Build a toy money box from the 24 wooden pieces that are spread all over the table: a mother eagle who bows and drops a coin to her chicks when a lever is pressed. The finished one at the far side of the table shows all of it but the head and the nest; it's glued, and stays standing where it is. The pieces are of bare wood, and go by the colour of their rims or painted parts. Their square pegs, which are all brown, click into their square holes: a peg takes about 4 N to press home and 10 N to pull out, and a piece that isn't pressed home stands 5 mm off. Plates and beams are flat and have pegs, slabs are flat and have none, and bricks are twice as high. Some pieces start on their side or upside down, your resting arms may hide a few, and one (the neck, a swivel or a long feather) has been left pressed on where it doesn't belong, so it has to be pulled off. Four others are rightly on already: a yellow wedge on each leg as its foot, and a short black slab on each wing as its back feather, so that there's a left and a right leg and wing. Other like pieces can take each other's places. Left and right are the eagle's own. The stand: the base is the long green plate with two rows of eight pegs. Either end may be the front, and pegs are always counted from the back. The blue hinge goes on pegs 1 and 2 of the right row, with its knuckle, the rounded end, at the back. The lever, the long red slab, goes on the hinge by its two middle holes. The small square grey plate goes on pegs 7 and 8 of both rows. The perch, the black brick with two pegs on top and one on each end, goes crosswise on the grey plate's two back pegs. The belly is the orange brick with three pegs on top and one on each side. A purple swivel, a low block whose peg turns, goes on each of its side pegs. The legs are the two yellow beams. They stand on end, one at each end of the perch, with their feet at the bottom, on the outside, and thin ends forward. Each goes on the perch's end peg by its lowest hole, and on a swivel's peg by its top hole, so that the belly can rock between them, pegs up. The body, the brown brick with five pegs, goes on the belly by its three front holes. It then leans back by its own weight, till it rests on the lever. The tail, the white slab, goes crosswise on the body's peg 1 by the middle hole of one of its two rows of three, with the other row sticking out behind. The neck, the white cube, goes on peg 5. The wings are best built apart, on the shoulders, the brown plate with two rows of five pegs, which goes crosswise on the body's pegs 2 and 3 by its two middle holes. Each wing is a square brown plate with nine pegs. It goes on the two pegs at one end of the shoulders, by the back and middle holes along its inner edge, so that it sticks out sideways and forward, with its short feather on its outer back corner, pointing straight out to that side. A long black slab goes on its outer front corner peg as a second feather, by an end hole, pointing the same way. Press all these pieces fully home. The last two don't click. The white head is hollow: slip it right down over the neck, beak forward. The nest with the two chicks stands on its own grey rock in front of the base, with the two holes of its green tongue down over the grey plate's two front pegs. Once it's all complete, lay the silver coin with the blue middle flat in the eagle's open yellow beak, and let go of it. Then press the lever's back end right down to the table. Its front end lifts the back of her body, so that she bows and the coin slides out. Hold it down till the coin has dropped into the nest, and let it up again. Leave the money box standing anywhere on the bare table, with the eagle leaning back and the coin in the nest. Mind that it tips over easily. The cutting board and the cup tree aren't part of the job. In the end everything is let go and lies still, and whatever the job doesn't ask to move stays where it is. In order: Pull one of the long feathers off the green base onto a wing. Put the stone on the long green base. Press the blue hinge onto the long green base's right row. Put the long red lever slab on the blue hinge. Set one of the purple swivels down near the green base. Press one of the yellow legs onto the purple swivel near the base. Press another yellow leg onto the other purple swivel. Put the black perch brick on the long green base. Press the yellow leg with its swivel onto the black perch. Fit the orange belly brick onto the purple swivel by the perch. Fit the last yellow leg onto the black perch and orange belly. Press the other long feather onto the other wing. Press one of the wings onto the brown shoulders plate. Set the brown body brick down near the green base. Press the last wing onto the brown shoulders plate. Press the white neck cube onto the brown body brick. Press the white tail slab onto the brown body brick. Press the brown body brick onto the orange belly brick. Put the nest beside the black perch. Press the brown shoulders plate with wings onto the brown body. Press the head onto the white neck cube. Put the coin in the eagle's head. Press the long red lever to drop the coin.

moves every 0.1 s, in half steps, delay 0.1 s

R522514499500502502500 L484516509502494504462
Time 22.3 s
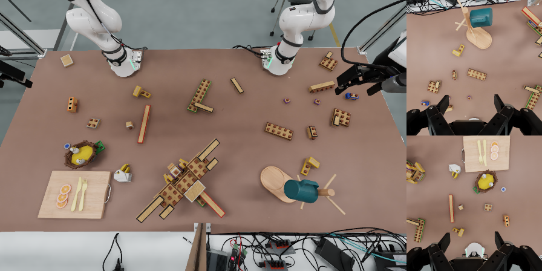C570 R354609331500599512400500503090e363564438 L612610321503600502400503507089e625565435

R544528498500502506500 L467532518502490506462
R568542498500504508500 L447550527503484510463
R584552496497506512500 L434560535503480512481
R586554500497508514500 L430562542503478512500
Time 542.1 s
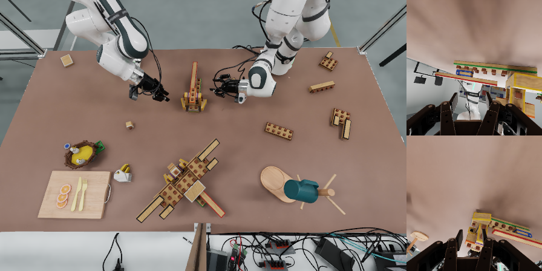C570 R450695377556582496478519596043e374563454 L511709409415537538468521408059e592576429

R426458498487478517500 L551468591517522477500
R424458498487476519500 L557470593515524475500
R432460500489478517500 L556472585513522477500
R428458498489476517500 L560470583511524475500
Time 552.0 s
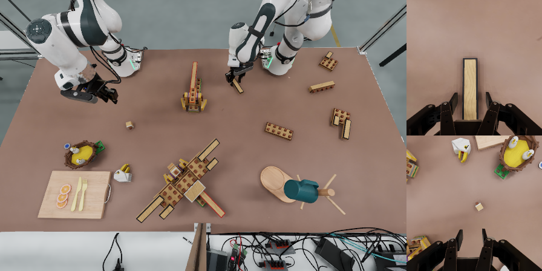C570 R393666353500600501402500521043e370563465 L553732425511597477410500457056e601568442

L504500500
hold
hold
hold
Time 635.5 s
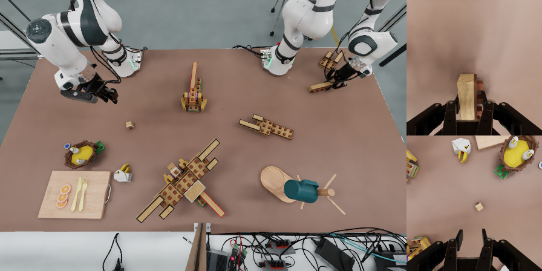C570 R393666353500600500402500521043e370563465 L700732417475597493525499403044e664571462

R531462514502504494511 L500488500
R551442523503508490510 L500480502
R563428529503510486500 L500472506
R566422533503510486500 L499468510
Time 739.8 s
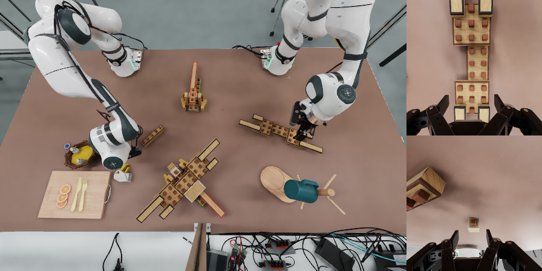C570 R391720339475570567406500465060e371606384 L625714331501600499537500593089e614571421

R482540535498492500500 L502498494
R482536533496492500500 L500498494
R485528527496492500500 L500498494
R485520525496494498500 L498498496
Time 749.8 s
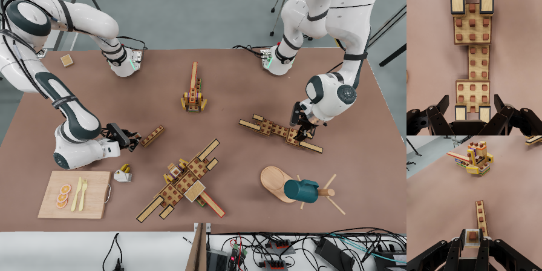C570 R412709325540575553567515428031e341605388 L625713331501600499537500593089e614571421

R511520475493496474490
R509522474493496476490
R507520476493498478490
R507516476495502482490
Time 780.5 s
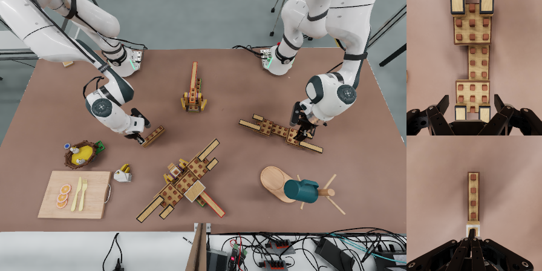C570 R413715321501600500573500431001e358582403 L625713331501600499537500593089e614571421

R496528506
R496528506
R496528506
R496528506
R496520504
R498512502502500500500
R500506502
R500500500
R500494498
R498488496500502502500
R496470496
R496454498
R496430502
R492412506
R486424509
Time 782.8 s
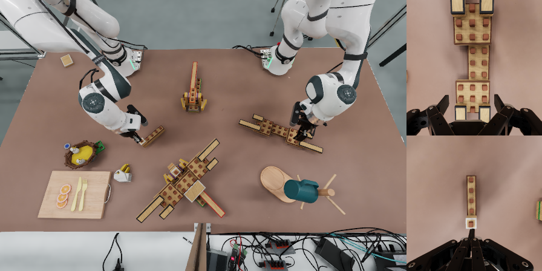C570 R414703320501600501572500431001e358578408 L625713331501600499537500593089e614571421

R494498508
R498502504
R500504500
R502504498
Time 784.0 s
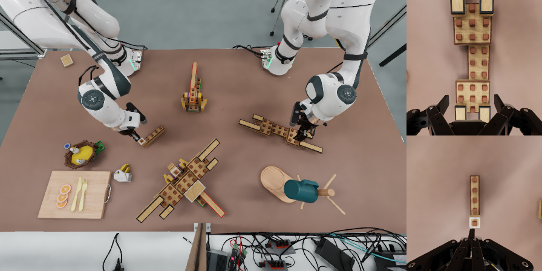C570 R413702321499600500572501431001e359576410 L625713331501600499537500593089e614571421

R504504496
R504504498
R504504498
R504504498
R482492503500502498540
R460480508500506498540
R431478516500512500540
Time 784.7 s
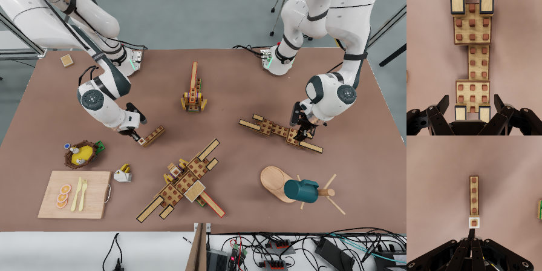C570 R413702321501600501572500430008e359576411 L625713331501600499537500593089e614571421

R407476525500516502540
R392476536498518506540
R416478536496514508540
R416480542495514510538
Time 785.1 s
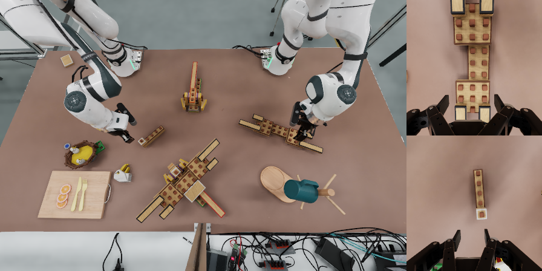C570 R404701321504600502567499426052e356574413 L625713331501600499537500593089e614571421

R416482546496516508525
R403484549498518508512
R412486541497514510500
R408486543497516510500
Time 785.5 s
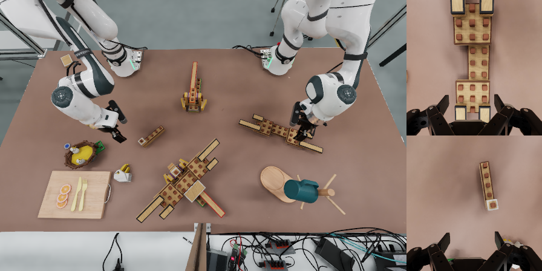C570 R392700325505600502560499420090e357570420 L625713331501600499537500593089e614571421

R410486545495516510500
R401488549496518508500
R412488543495516510500
R407488547497516512500
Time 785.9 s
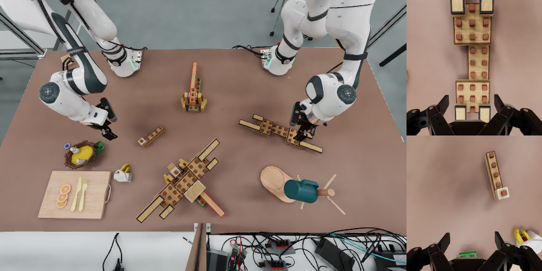C570 R380700329505600502553499415090e359568426 L625713331501600499537500593089e614571421

R405486549497518510500
R401486553497518510500
R414486546497516510500
R411486549497516510500
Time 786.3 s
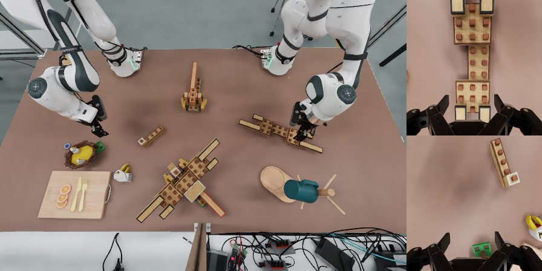C570 R369700333505600501545499411090e361566431 L625713331501600499537500593089e614571421

R411486553497516510500
R405486557497518510500
R417486552497516510500
R417484556499516510500
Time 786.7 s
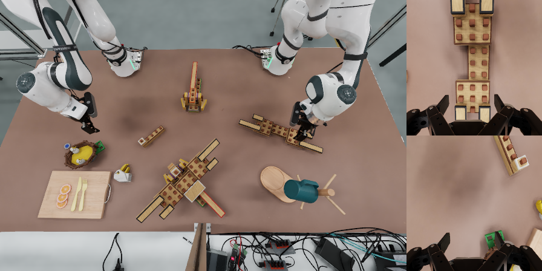C570 R359700337505600501538499408090e363565434 L625713331501600499537500593089e614571421

R419484558500518508500
R411484563500518508500
R425484556500516508500
R425484560500516508500
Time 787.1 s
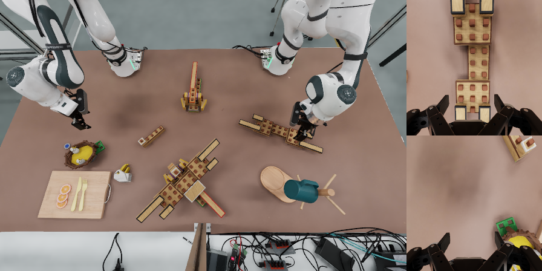C570 R346699344504600501529499404090e365564438 L625713331501600499537500593089e614571421

R425484562500516508500
R418484570500518508500
R431484561500516508500
R431484564500516508500
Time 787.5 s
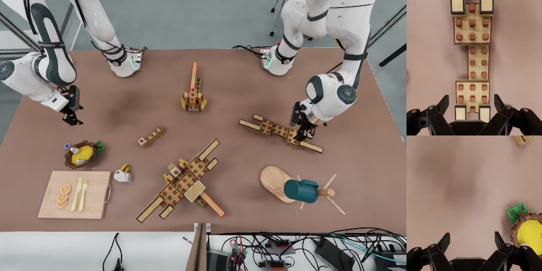C570 R337699349504600500522500402090e366563441 L625713331501600499537500593089e614571421

R430484566500516506500
R422484572500518506500
R435484565500516506500
R436484567500516506500
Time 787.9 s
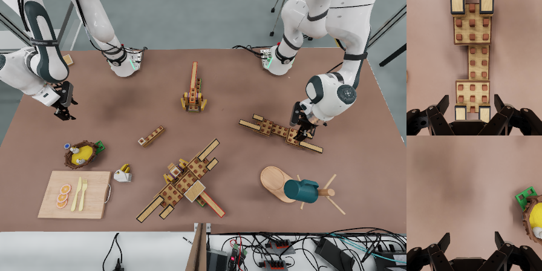C570 R325698357503600500512500401090e366563443 L625713331501600499537500593089e614571421

R438484571500516506500
R432484577500518506500
R444486567500516506500
R442486571500516506500
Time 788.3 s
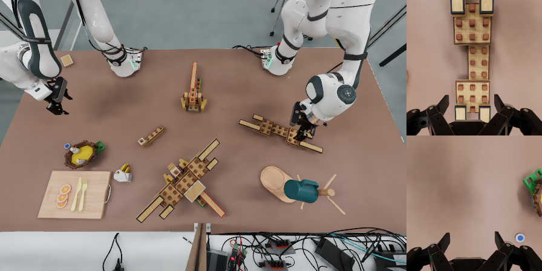C570 R315698365503600500504500400090e367563445 L625713331501600499537500593089e614571421

R442486573500516506500
R436486581502518506500
R448486569502514506500
R448486573502516506500
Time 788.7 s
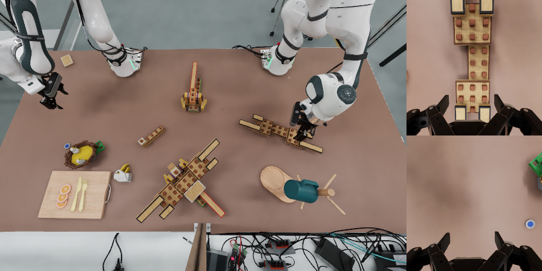C570 R307698372503600500496500400090e367562447 L625713331501600499537500593089e614571421

R446488577502516506500
R439488587502518506500
R450488578504512506500
R450488582504512506500
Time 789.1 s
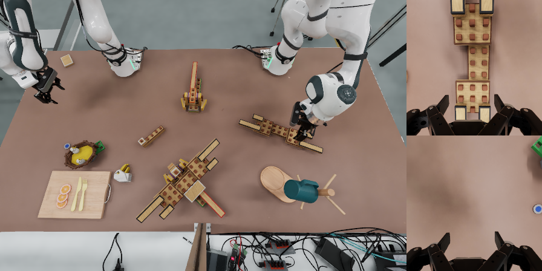C570 R297698381503600498485499401090e366562448 L625713331501600499537500593089e614571421

R450490584504514506500
R445490591506516508500
R454490582506512508500
R456490586506512508500
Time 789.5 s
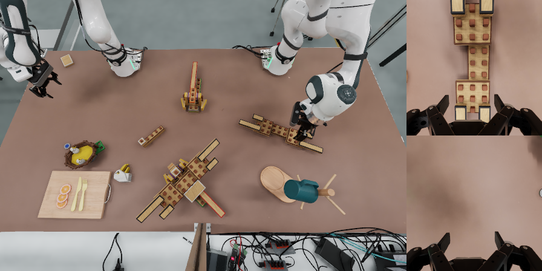C570 R289698390504600498476498403090e364562449 L625713331501600499537500593089e614571421

R455492588506512506500
R451492596506516506500
R460492584506512506500
R459496586506512506500
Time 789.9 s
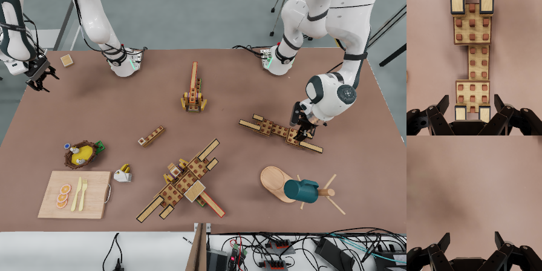C570 R283698399503600497469498405090e363562450 L625713331501600499537500593089e614571421

R461498586508512506500
R457500594508514504500
R466502580508512504500
R464504584506512504500
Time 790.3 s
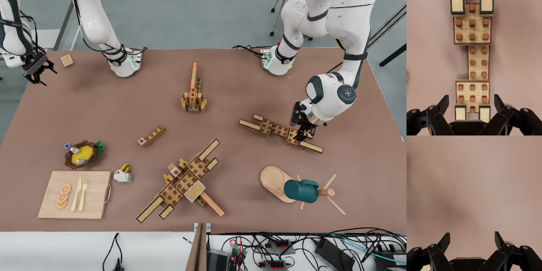C570 R275698411502600497460498408090e362562452 L625713331501600499537500593089e614571421

R461508586506514502500
R459512594506514502500
R466512580506512502500
R464516582508512500500
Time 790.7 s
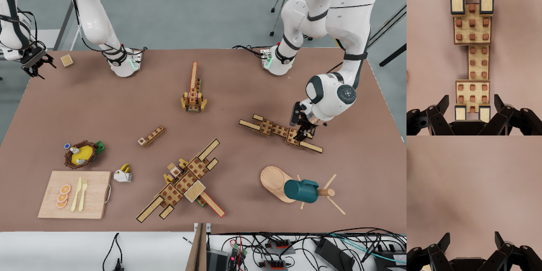C570 R270698422501600497452498412090e361562453 L625713331501600499537500593089e614571421

R464516584508512500500
R457516592508514500500
R462514576506512500500
R460514580506512500500
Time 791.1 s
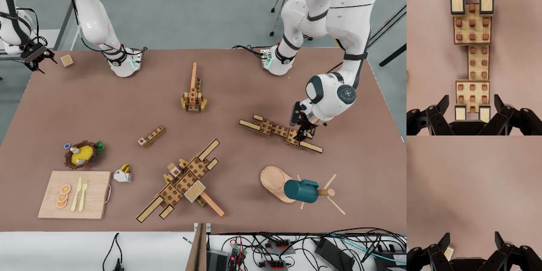C570 R265700433500600497445498417090e358562454 L625713331501600499537500593089e614571421

R458516584506512498500
R455516594508514498500
R462514580508512498500
R462518582508512498500
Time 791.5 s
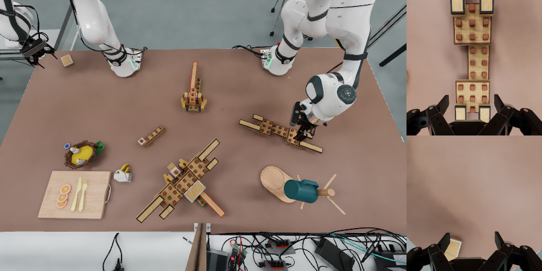C570 R261701444500600497438497422090e354562455 L625713331501600499537500593089e614571421

R464520584506512498500
R461522594506514498500
R468518582506512498500
R468522584506512498500
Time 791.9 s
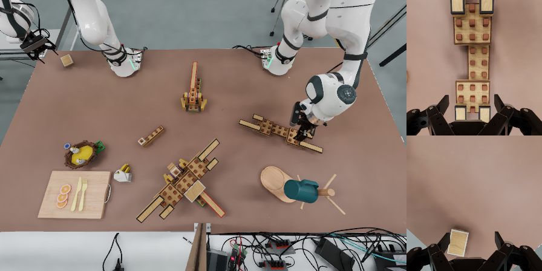C570 R256704455500600497431498427090e349563456 L625713331501600499537500593089e614571421

R468524584506514498500
R467526592506516498500
R472524579506512498500
R472528577504512498500
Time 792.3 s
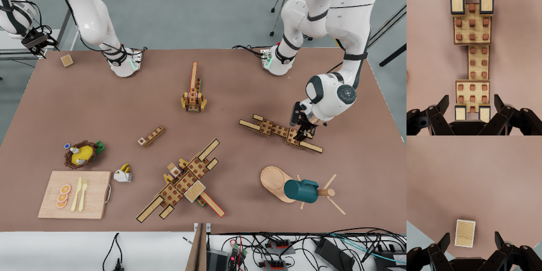C570 R253706467499600498425498434090e344564457 L625713331501600499537500593089e614571421

R474530569504510498500
R477530563502512498500
R477530555502510498500
R482524543500508498500
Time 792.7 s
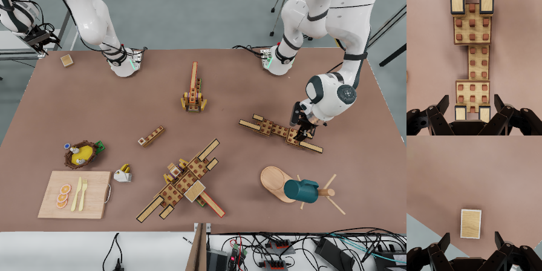C570 R251709476499600500422499438090e339566458 L625713331501600499537500593089e614571421

R484524531500506498500
R487524523
R487522517500504498500
R489522517
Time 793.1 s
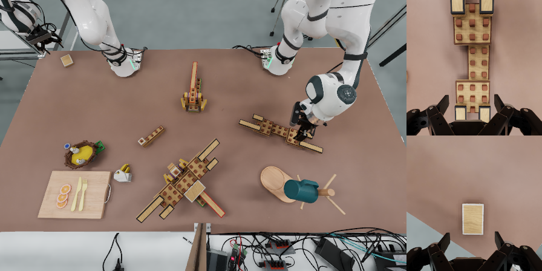C570 R249713481500600500419500441090e334568459 L625713331501600499537500593089e614571421

R489520515500504498500
R489520517
R491520518
R491516514
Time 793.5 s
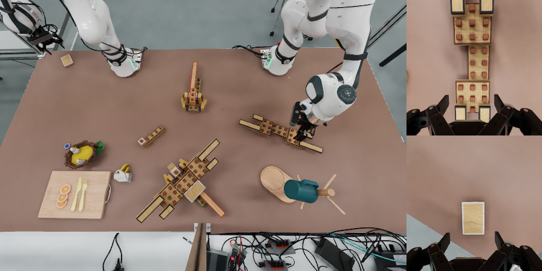C570 R248716483500600499418500443090e331569459 L625713331501600499537500593089e614571421

R493510510
R494506506
R494504506
R494502504
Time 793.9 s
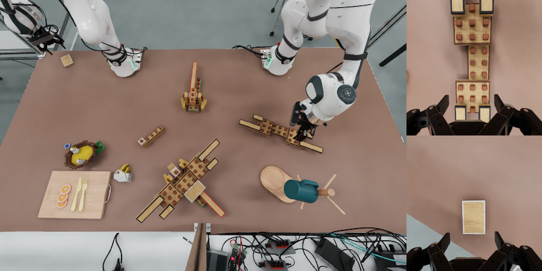C570 R248717484500600500418500443090e329570460 L625713331501600499537500593089e614571421

R494502504
R494502504
R496502504
hold
hold
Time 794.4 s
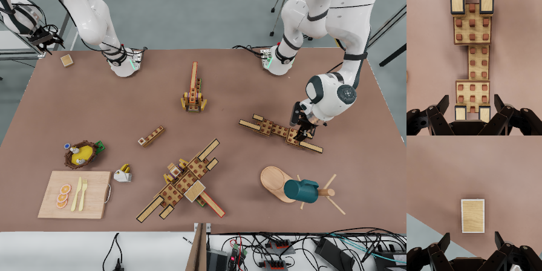C570 R247717484500600500418500443090e329570460 L625713331501600499537500593089e614571421

hold
hold
R502498498
R502498498
R502498498
R502498498
R502498498
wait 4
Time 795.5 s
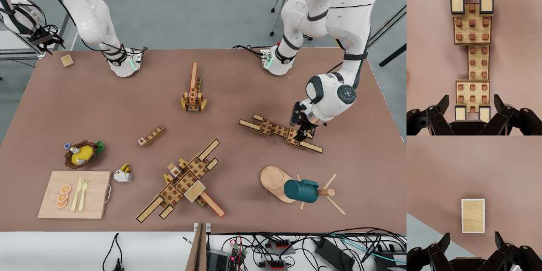C570 R247718485501600500418500443090e328570460 L625713331501600499537500593089e614571421

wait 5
R500518498500502502500
R500536498
R500554498
R500568500
R500562502
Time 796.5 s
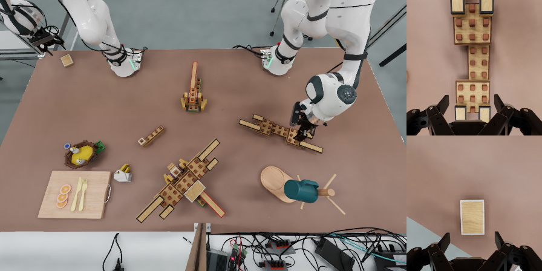C570 R247719484501600498417500444090e327571460 L625713331501600499537500593089e614571421

R498558504
R496550506504502502500
R492542506
R492534506
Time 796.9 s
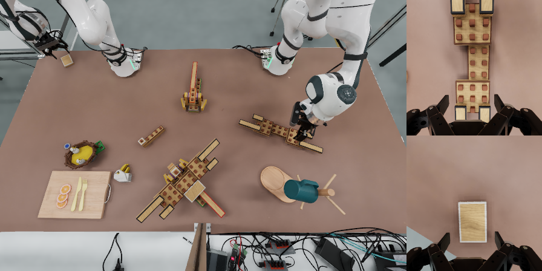C570 R248727484501600499417500444090e321574460 L625713331501600499537500593089e614571421

R490532503
R490530503
R490530503
R490530505
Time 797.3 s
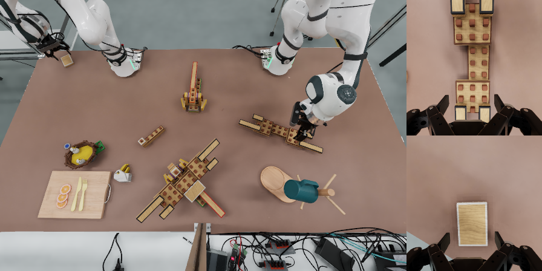C570 R248730484501600499417501445090e319575460 L625713331501600499537500593089e614571421

R490530505e477518515
R490526505e479516515
R492520506
R494516508
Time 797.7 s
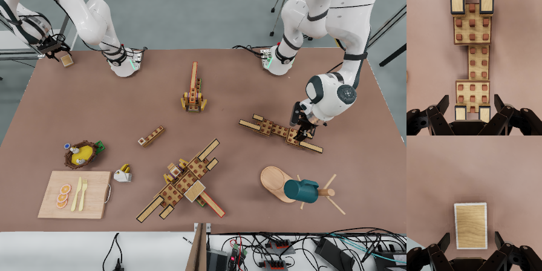C570 R248732484501600499417500445090e317576461 L625713331501600499537500593089e614571421

R494512508
R494512506
R494512506
R496512506
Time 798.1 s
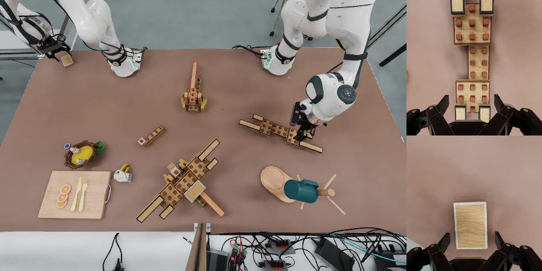C570 R247732484500600499416499445090e317577461 L625713331501600499537500593089e614571421

R498510506
R498506504
hold
hold
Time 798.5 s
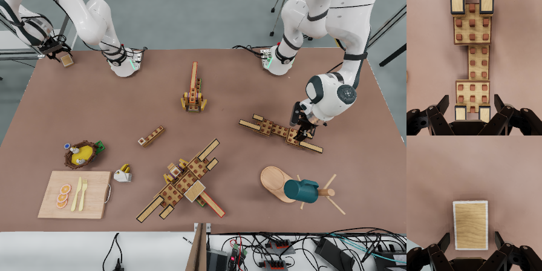C570 R247734485500600500417500444090e316578462 L625713331501600499537500593089e614571421

hold
hold
hold
hold
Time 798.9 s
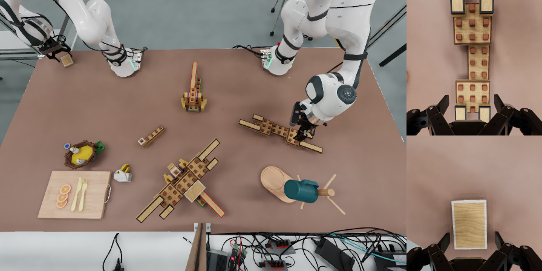C570 R247734485500600500417500445090e316578462 L625713331501600499537500593089e614571421

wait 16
R502498498500500498494
R502498498500500498494
R502498500500500500494
hold
hold
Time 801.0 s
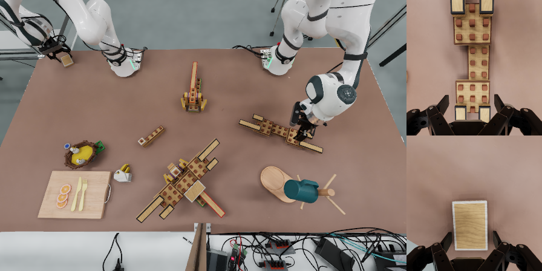C570 R247734484500600500417500445084e316578462 L625713331501600499537500593089e614571421

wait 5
R502500500500500500494
R502500500500500500494
R502500500500500500494
hold
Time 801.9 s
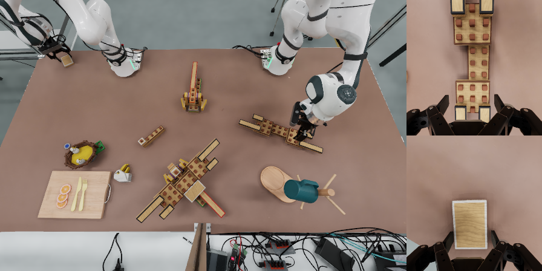C570 R247734485500600500417500445078e316578462 L625713331501600499537500593089e614571421

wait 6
R502500498500500500494
R500500498500500500494
R500498498500500500494
hold
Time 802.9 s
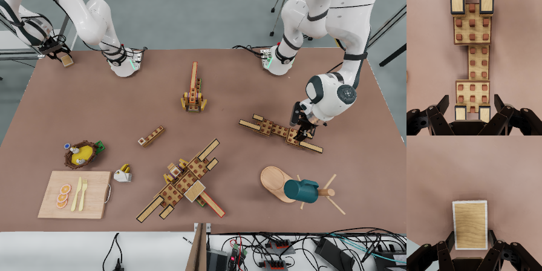C570 R247734485500600500417500445072e316578461 L625713331501600499537500593089e614571421

hold
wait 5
R500502500500500500460
R500502500500500500460
R500502500500500500460
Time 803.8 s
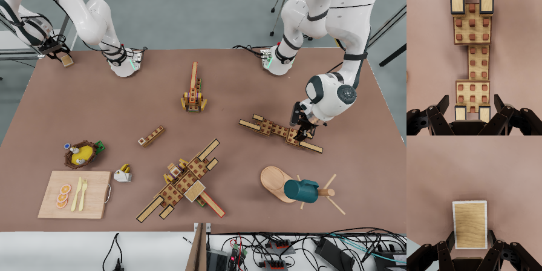C570 R247734484500600500417500444067e316577461 L625713331501600499537500593089e614571421

R500502500500500500460
R500502500500500500460
R500502500500500500460
hold
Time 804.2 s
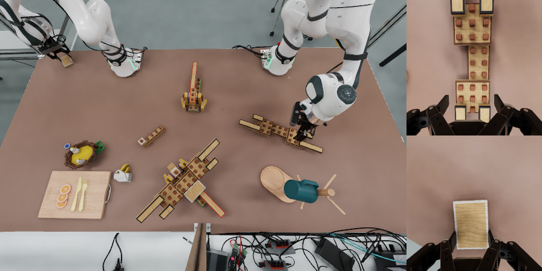C570 R247734484500600500417500444064e316577461 L625713331501600499537500593089e614571421

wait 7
R500496500
R500490500
R500476500
R500462500
R505442486
R509428472
R516432459
R520442455
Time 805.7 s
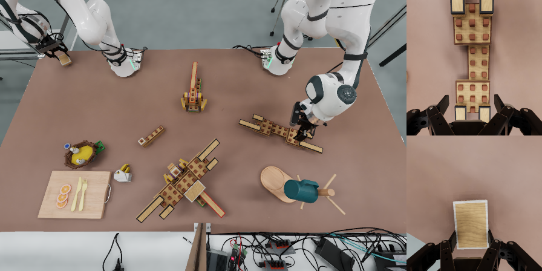C570 R247729483500600500417500445064e319575460 L625713331501600499537500593089e614571421

R524456459
R522468469
R517476477
R513480485
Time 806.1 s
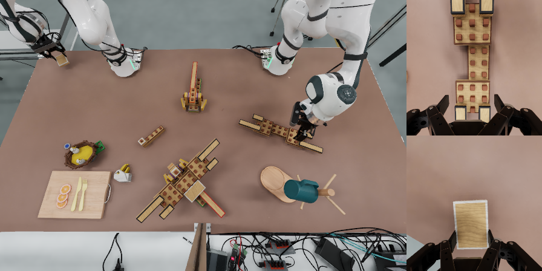C570 R249723476500600499417499445064e326571458 L625713331501600499537500593089e614571421

R509480488
R507480488
R507480488
R507478488
